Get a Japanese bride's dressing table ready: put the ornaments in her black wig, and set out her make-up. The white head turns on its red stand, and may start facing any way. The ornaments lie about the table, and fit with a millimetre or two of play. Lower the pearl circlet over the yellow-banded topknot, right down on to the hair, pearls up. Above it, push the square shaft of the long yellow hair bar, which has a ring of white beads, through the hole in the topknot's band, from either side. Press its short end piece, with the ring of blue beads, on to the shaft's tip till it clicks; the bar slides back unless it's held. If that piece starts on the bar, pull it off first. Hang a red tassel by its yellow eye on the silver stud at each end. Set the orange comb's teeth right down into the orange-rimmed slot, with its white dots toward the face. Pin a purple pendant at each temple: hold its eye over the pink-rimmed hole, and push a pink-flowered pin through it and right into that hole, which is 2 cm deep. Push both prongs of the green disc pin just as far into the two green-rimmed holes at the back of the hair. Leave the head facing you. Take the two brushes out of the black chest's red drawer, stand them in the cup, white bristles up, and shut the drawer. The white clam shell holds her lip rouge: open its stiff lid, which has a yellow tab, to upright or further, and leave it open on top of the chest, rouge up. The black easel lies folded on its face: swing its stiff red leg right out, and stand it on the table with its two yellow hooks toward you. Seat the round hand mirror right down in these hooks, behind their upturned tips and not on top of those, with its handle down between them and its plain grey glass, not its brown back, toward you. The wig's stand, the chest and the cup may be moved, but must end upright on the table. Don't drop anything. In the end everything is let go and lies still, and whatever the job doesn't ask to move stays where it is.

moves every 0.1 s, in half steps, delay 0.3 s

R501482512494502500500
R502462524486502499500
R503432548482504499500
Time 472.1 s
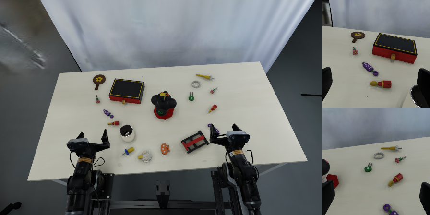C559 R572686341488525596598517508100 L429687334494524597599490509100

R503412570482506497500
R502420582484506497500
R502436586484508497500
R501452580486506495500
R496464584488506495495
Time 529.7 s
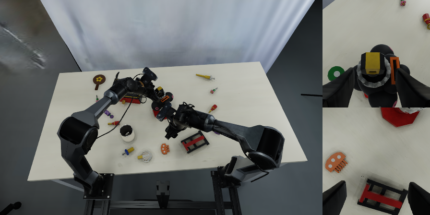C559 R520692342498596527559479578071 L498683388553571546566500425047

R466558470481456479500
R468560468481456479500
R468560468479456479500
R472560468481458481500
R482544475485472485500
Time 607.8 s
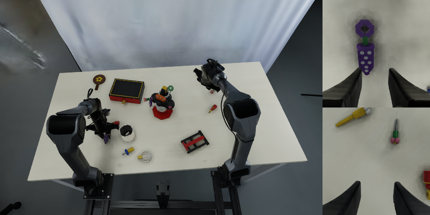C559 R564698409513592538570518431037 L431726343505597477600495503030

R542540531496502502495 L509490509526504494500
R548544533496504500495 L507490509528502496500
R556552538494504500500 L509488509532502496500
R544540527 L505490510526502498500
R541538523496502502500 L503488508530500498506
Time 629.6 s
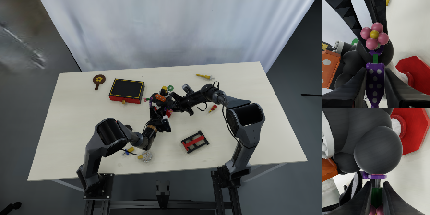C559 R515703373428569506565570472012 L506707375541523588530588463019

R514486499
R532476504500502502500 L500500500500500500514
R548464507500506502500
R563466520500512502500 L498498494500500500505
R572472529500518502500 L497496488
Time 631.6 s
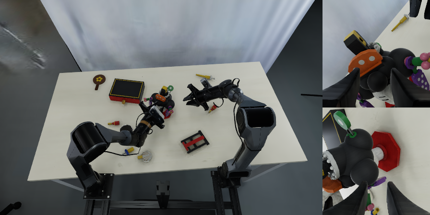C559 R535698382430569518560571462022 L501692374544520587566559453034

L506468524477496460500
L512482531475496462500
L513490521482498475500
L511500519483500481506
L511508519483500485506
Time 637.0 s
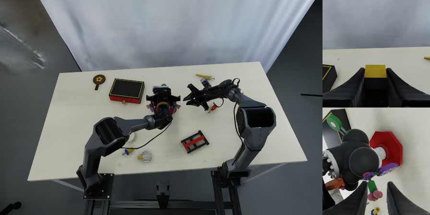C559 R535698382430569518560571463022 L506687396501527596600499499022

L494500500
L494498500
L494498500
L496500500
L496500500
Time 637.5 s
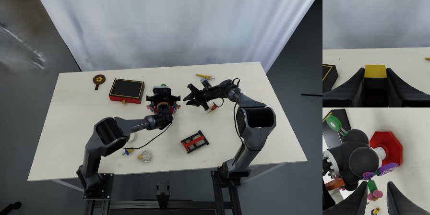C559 R535698382430569518560571463022 L506687395500527596600499501022

hold
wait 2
R505504512506496494500 L496500502500500500509
R512508523515492489500 L494500504
R522514538523484484500 L496500502500500500514
R529526546528480478500 L498500502500500500508
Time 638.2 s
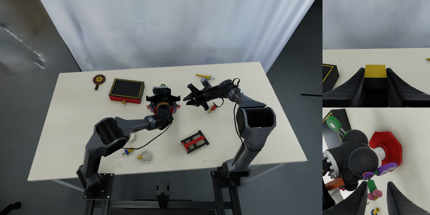C559 R535698382430569518560571463022 L505687395499527596600499501022

R535532552532478474500 L503500490498502500508
R536532555532476472500 L509502481496506500500
R538532557534476470505 L515496463496510498505
R538530557532474470505 L519488449496512496500
R540530555532474470500 L530478446498522494500
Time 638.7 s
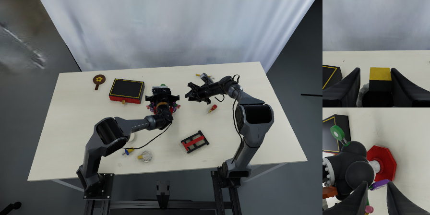C559 R538699390434572523570569483022 L504687395497525597600500504034

R540530557532474470500 L538474448499532490500
R540530555532474470500 L545476453497542490500
R540528555530474468500 L553480454493550489500
R542528555530474468500 L556488444488554493500
R542526555530474468500 L550494437486554495500
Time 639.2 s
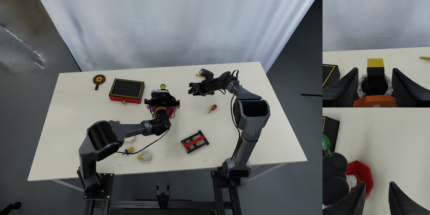C559 R545703400443577528582556513026 L506683387506524597600499494037

R542526555530474468500 L541504427484554501500
R542526555528474468500 L533512420482552503500
R542526555528474466505 L522524411479550509505
R544526553526472466505 L512532407477548510505
R533520538518482475500 L507528430481534509500
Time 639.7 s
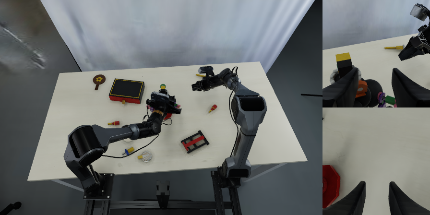C559 R552707411452581534585535539026 L514680376537528588593495462037

R532518534518484477500 L497532432481530513500
R532518536518482477500 L487536427481530515500
R530516534517484479500 L487536431481528515500
R532516536516484477500 L479542428481526517500
R532516536518482475500 L471546426481526521500
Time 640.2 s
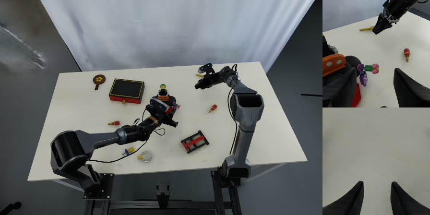C559 R558710419459582539581513557031 L514684362556539573581496441042

R530516536516482475500 L467546428481524521500
R532518534516484475500 L459550427478522525500
R532516534516484475500 L453552429478520525500
R534516536516482475500 L447556428480518527500
R534516536516482475500 L440556432482518529505
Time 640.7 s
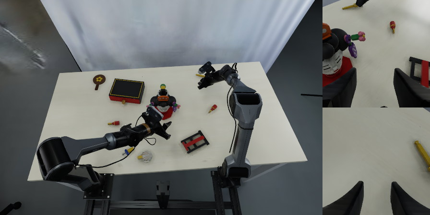C559 R562712425465583543573495568031 L509690349561552559570498429042

R534516536516482475500 L436556436484516531505
R534514534516484475500 L434554435484514531500
R524512526511490481500 L453540453486508523500
R524512526511490481505 L447540458486506523500
R526512528513486479505 L435542459488504527500
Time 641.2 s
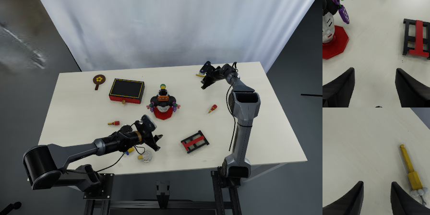C559 R568714432471583548561478576031 L498699338558567547562502422046

R530512532514484475500 L421548453488506531500
R524510524511488481500 L438540464490504525500
R526510524511490481500 L434538467490502527500
R528510528511488479500 L426538467490500529500
R530512532514484477500 L412544462490500533500
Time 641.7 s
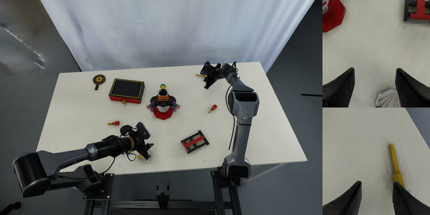C559 R572716436476582551549465580035 L488706330549577541557507418046

R524510524509490483500 L432536469490500525500
R523510520509492485500 L430534471492498526500
R519508519507494486500 L428532475494498528500
R519508519507492484500 L422532475494498530500
R517508517507494486500 L427530477494496528500
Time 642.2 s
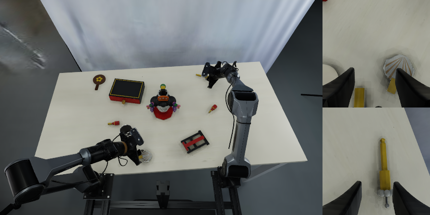C559 R576717441480581555537454581035 L476712325537585538555512417046

R515506513505496490500 L445522482495496520500
R511506511504498494500 L453518485495496518505
R509506509 L455516485497496516505
R508506507 L455516485497496518500
R506506506 L457516487495496516500
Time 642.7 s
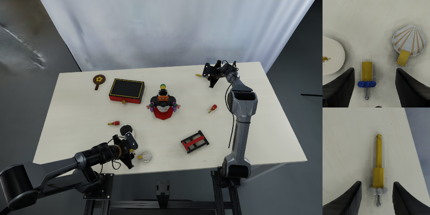C559 R577718443482581556530450581035 L467715322527589537553518417047

R506504506 L461514487495498516500
R504504504 L463514487495498514500
R504502502 L463514485495498514500
L463514487497498516500
L467512488497498514500
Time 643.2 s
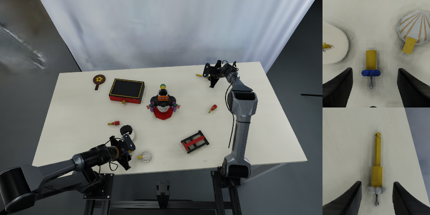C559 R578718443483580557529449581035 L462717322523590538553521418051

L473508490497498512500
L479508491495498510500
L481508491495498508500
L481508491495498508500
L481508491495498508500
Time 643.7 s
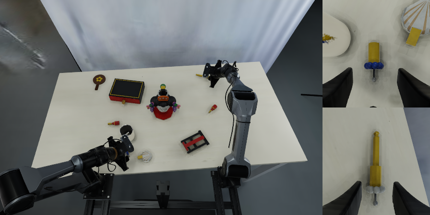C559 R578718444483580557529448581035 L459718321520590538552523418051

L484506493495498508500
L488504495498498506500
L494502498
hold
hold
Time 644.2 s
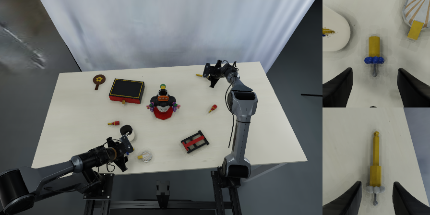C559 R578718444483580557529448581035 L457719320516592537552524418051

hold
R497512508 L504514506
R495524518 L505528512
R492536528500500498495 L511540519502500496493
R490538533500500498495 L514546523502498496493
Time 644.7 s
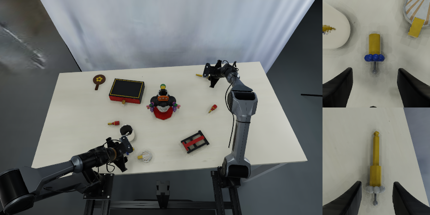C559 R578719444483580557529449581035 L457719320516592537552524418051

R486534533 L514544523502498496495
R484528529 L515538519
R482518523 L513532513
R483512519 L511526509
R485504511 L508518505
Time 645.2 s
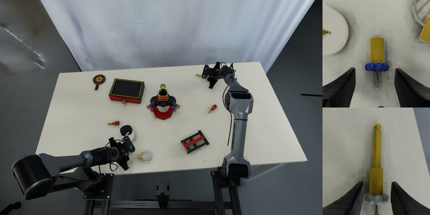C559 R579727449485581557529449581031 L458727324515591538552525419044

R486500505 L504512500
R488496501 L502506498
R486496499 L502506496
R486498499 L500506494
R486498497 L500504496
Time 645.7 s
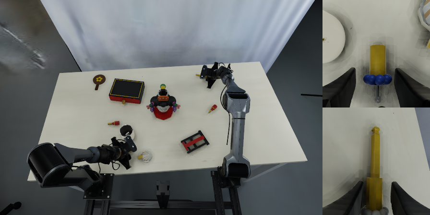C559 R578730451485580558529448580031 L459730326516591539552526419044

R490496499500498500478 L500504496498500500477
R492498499500500500478 L500502498498502500477
R496498500500500500490 L500502498498500500489
R498498500500500500491 L500502498500500500490
R500498500500500500491 L500502498500500500490
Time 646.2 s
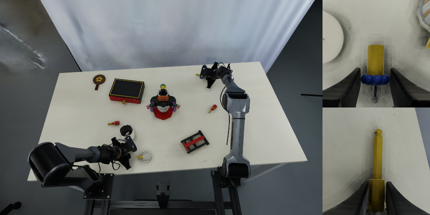C559 R577730451484580557529448581018 L459731326516591538553525419032

R500498500500498500491
hold
hold
R500480500 L498490500
R500480500 L498486496
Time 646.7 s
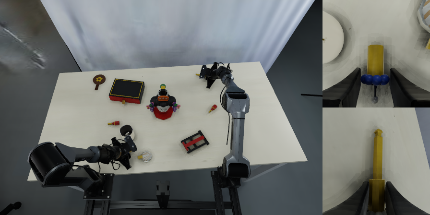C559 R577730451484581557529449581018 L459731326516591538553524419032

R500466500 L500472496
R500450502 L502454500
R502440502 L502442502
R502452502 L506454502
R504472502 L508472503
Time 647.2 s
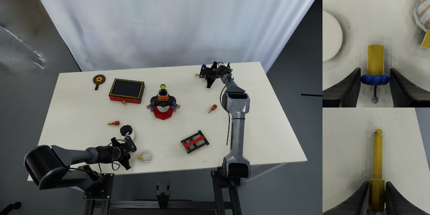C559 R576728451483581556528450582018 L459729325516592537553524418032

R504488502 L510482505
R504494502 L511484509
R504494502 L511484509
R504494502 L511484509
R504494502 L508488507
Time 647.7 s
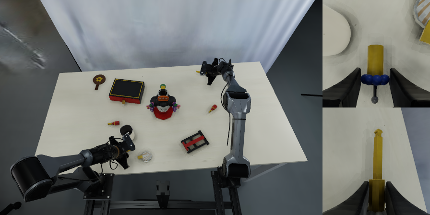C559 R576722451484581556527449581018 L458724324514592536552524418032

R504494502 L504494504
R504494502
R502496502
R502496500
hold
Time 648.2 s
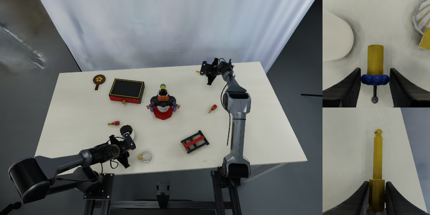C559 R576722451484581556528449581018 L459722325516591537553524419032

hold
hold
hold
R502504500
hold
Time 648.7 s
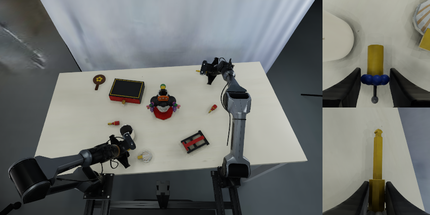C559 R576721451484581557528448581018 L459722325516591538553524419032

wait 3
R477486488500496500490 L505476508506504494490
R453470477502492502490 L511452517513508491490
R434458465504488504490 L514438523515510491490
R420452463506484504490 L514436527513510493490
R416452462506482504490 L514438529512510495490
R440468474504488502490 L509458519508508499490
R444470470504488502490 L512464527502506502490
R442470462504488504490 L518464537498506506490
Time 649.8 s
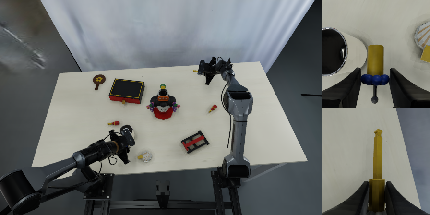C559 R568714446479580556525448582018 L462712330523587544550529418032

R435464453506486504490 L523460550495510508490
R446470466506490504490 L516476535496508506490
R444470464504490504490 L516482537492510505490
R441470454504488504490 L519484547487510507490
R440468444504488504490 L526478560487512507490
